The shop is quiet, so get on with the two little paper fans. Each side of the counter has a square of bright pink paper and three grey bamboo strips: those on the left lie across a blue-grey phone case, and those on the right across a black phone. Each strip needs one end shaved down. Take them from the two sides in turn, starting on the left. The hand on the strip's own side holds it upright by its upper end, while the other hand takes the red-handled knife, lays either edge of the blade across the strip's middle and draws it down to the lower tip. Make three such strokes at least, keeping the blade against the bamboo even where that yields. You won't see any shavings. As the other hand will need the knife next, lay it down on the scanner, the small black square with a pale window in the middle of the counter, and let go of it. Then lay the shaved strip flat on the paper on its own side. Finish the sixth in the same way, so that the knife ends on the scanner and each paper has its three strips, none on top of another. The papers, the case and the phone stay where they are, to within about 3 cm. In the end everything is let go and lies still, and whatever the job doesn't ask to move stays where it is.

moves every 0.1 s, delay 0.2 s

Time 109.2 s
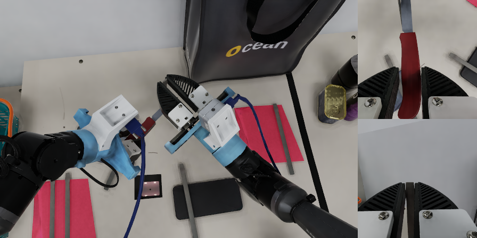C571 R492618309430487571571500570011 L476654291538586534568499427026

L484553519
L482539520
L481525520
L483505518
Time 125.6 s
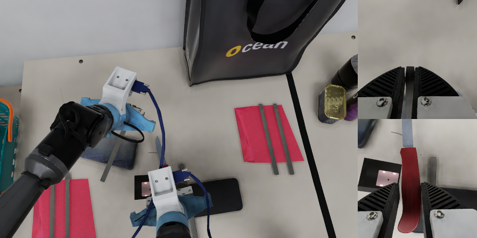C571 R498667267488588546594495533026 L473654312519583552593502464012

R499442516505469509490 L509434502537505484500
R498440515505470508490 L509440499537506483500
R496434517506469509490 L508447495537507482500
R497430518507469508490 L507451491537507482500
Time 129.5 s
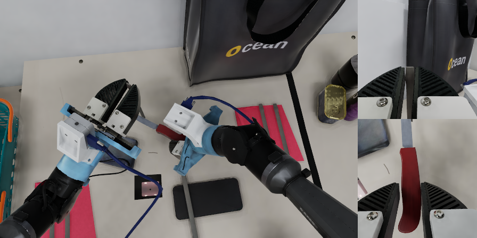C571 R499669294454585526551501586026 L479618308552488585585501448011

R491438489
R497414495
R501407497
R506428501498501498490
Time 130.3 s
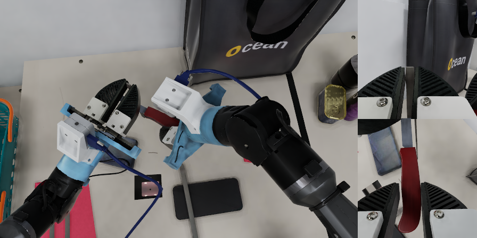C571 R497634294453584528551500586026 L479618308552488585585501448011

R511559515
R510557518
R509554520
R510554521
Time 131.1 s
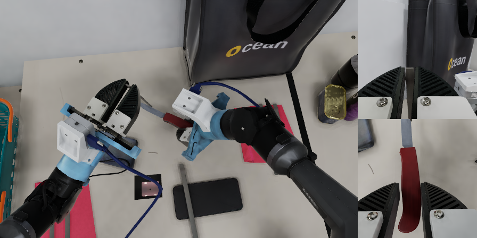C571 R504668303454585525551502586026 L479618308552488585585501448011

R509493518
R500460505
R493435490
R489417478
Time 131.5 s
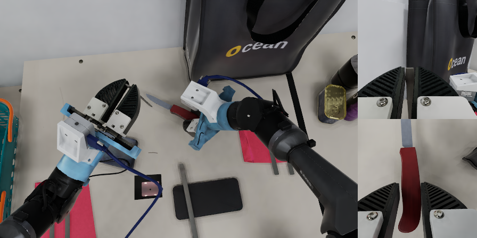C571 R507666310454584527552501585026 L479618308552488585585501448011

R486411472
R485432470
R487454469497501499490
R493498478497501499490
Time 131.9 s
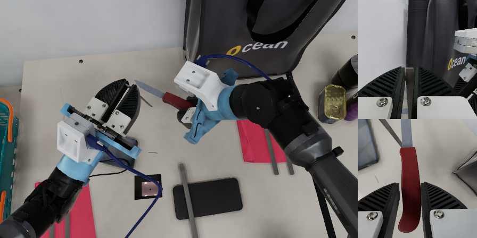C571 R502638304453584528552501586026 L479618308552488585585501448011

R498530488497501499490
R501550496
R500557498
R497557498
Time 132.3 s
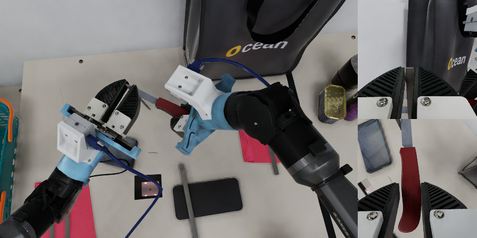C571 R501644298455585527553501585026 L479618308552488585585501448011

R496557498
R496558497
R495558497
R502538508
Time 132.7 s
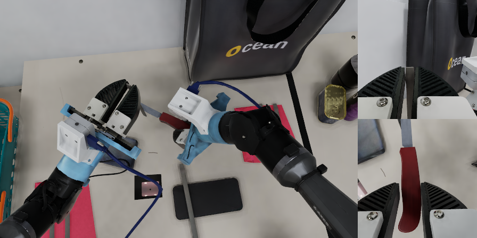C571 R501663297455585526552502585026 L479618308552488585585501448011

R509518518
R506473515
R501437507
R496415495
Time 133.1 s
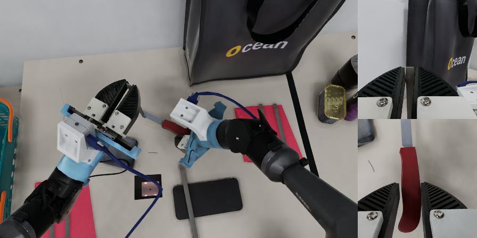C571 R503668301454585527552501585026 L479618308552488585585501448011

R497408488
R494429482
R492450477497500498490
R493495479496500498490
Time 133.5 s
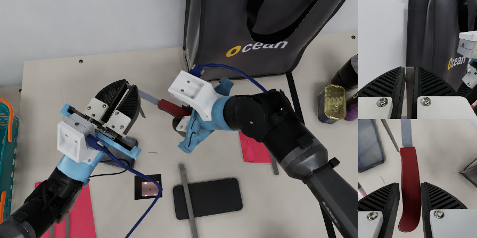C571 R500639301453583529552501585026 L479618308552488585585501448011

R496528483497500498490
R497549487
R495556489
R492554489
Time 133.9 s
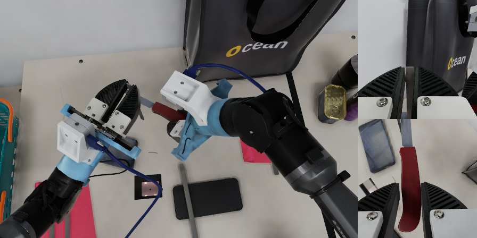C571 R499644295455585527553501585026 L479618308552488585585501448011

R489553489
R488555488
R489557487
R492538491
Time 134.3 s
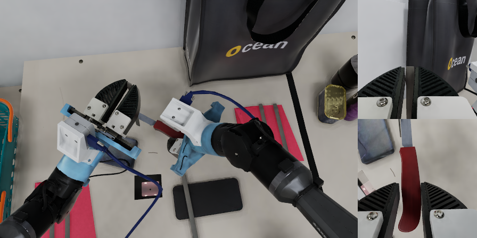C571 R498660291455585527553501585026 L479618308552488585585501448011

R495519495
R496505499
R497502500
R498502500
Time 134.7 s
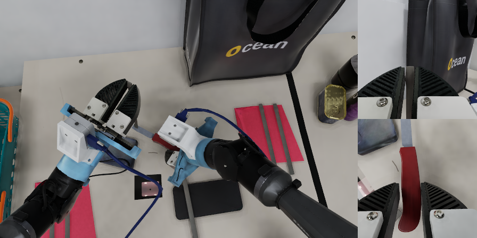C571 R496669289455585527552501585026 L479618308552488585585501448011

R499503499
R499503499
R499502499
hold
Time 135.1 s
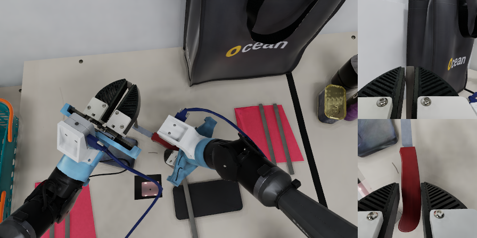C571 R496669289454585527552501585026 L479618308552488585585501448011

hold
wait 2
R499506488499502500490 L497501498494499501500
R498511477499503500490 L493501496489499502500
R496510475499508500490 L488505494483497504500
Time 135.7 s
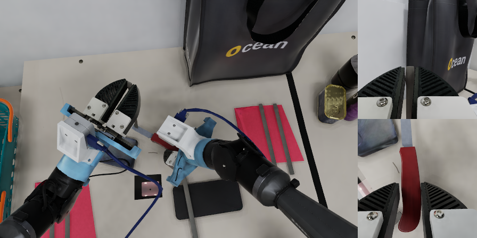C571 R495671287455585526553502585026 L478617307551490585586500448011

R495503480501512501490 L485509492479496505500
R493496488502514501490 L482515489475494506500
R493494491502515501490 L480520487473492506500
R494494491502515501490 L478525485473490507500
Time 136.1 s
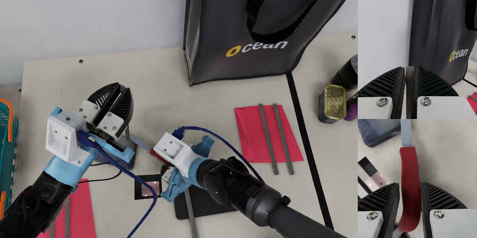C571 R493674279460586530563503577026 L473619304547512587588493454011

R494495490502515501490 L477528483473488507500
R493495488502517501490 L477531481473489507500
R493496486501520500490 L477533479473489507500
R492497481501527500490 L475536477473490507500
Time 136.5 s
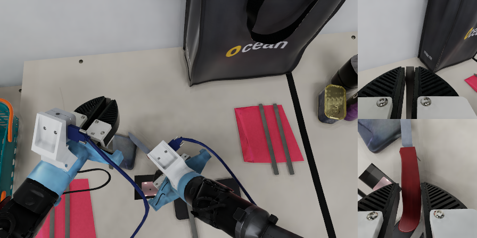C571 R490673274465586538576503565026 L465627299533541585594489469011

R489497479501532499490 L474539476472491506500
R487498475501537499490 L474542474473491505500
R486499474501540499490 L474544474474491505500
R489502476502536499490 L474546474476490506500
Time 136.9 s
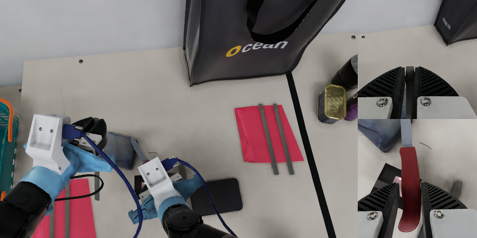C571 R484673266476586545591504541026 L458638292522563574597487481011

R493505478502532498490 L474548475477489506500
R499511486502521498490 L474551476478489506500
R503515494502512497490 L474554475478489507500
R505513500502505497490 L475555475479490507500
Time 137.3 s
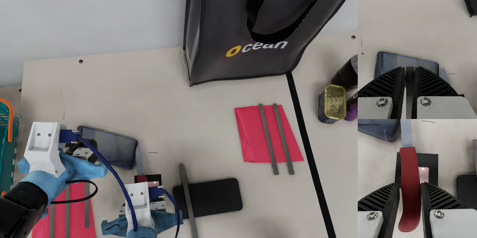C571 R479677256493586551600504507026 L449652283510581557599490497011

R505508504502503498490 L476553475481490507500
R504502506502502499490 L479548478484492506500
R504500506 L482543480486493505500
R504500505502500498527 L487535485490495504500
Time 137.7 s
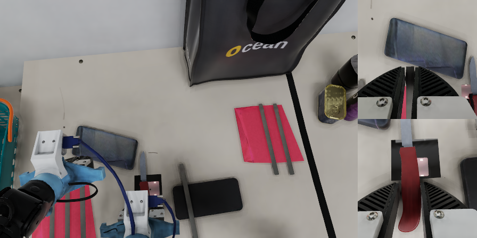C571 R479680256495586550600503504026 L443665278501590544600496507011

R504500505502500498527 L491529488492496503500
R505480506501499498521 L494523492495498502500
R506460507 L495519494496499502500
R520458518499499498500 L496515495497500502500
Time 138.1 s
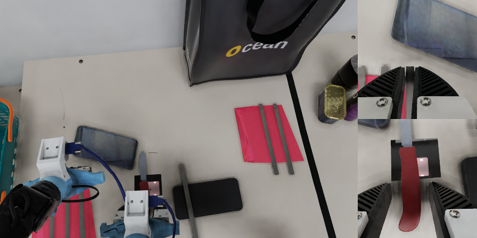C571 R479680256495586550600503504051 L440673274496593537599499512011

R535466529497499498500 L497513495497500501500
R532483525497500497500 L497511495
R521494513498500497500 L497509495
R508497503 L498508494497500501500
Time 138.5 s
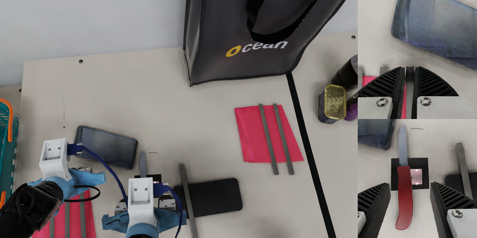C571 R486668263496588548600502505051 L440676275496593536599499513011

R504497500 L498508494497500501500
R503497500 L498508494497500501500
R503497501 L498508494497500501500
R502497501 L498506495
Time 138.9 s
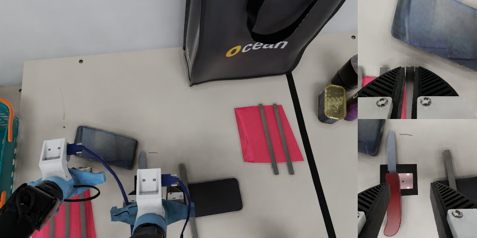C571 R487668263496588547600501506051 L440676274496593536599499513011

R501498500 L499503497
L500501498
L500501499
hold
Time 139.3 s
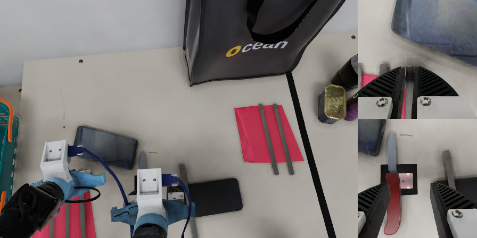C571 R487668263496588547600501507051 L439677273496594534599500513011

R512500509496498499494 L500500499500500501516
R523499518491495498494 L500500499500500501516
R532500526486492498485 L501481497501500500511
R534502528482490498488 L504462495502501500500
R529509524483490499494 L522459479506503500515
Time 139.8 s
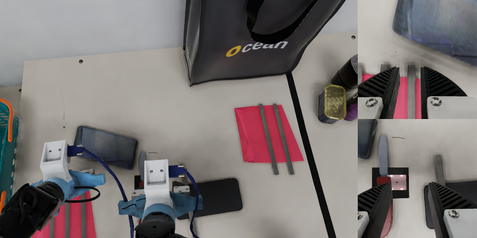C571 R496668270497593537599499510038 L439676272494594534599501514026

R523514520486491499500 L541464465510505499515
R510510512492494501500 L555480457511505499519
R502506506497496501500 L557492457511504500512
R497504503 L562500469511502500506
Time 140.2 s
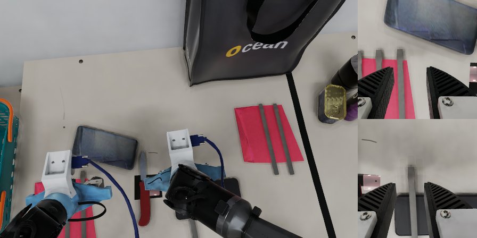C571 R504670275496597522598500518035 L451666263497591542600501507045

R496503502 L567503481510501499500
R496504501 L562505490507500499500
R496504501 L556503496504499499500
R497503501 L534500499
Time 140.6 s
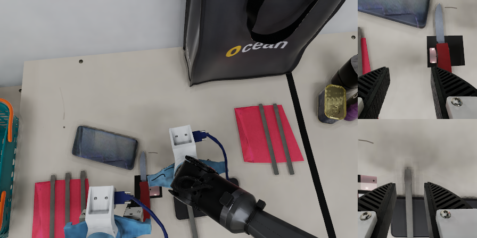C571 R504670275495598522598500519035 L472668255498586551600500502051

R498501501 L515498501
L503497502
L501496502
L501496502
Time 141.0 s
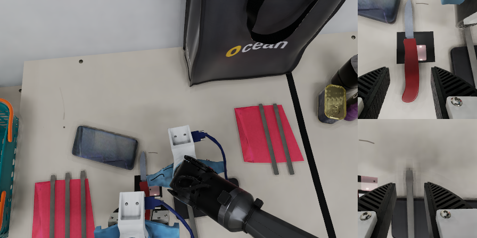C571 R503671275495598521598501519035 L480669254498586551600500504051

L501496502
L501497501
L501498501
hold
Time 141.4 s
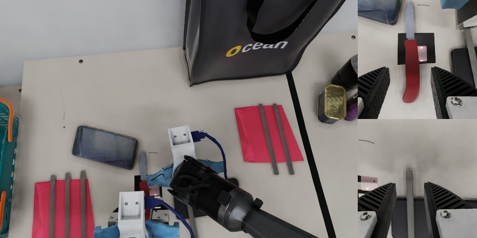C571 R503671276495598521598501519035 L481669255498585552600501504051

hold
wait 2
R498511504 L500513502
R497522508 L499526504500501500500
R497525507499500500494 L499531503500502499495
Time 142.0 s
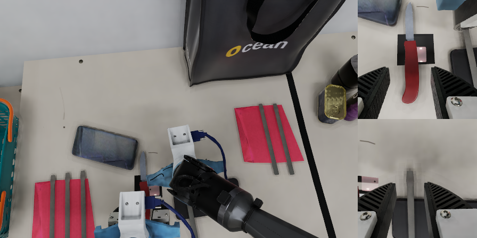C571 R502673276495598521598501520035 L481670255497585553600501504051

R501524505499500500494 L499530501499502499495
R503517502 L499521501
R504513500 L498515501
R504508500500501499495 L498510500500500499492
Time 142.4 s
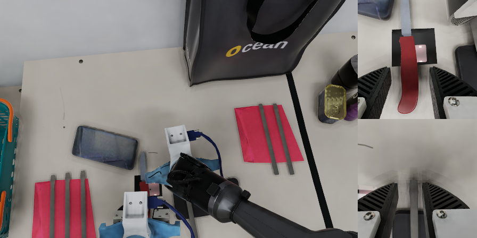C571 R501679278494598521598502520030 L481678256499585553600501501047

R505506500500501499495 L497508499499500499492
R505504500500501499492 L497506499499499500489
R505504500500501499494 L497504499499500500492
R505503500 L497504499
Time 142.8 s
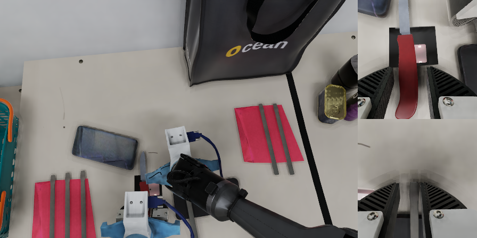C571 R501680278494598521598502520022 L481679256499585553600500501035

R505503500 L498503499
R504502501 L498503499
R503501501 L498503499
R502500501501500500488 L498502499499499500467
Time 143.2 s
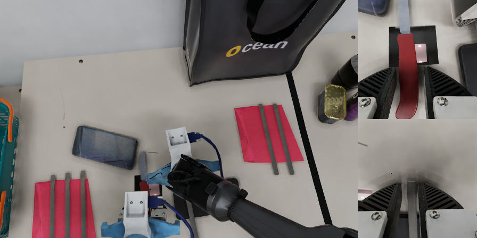C571 R502681277494598520598501519020 L481680256499585553600500501033

R501500500500500500488 L498501499500499500467
R501500500500500499494 L499501499500500500475
L499501499500500500475
L500500499500500500475
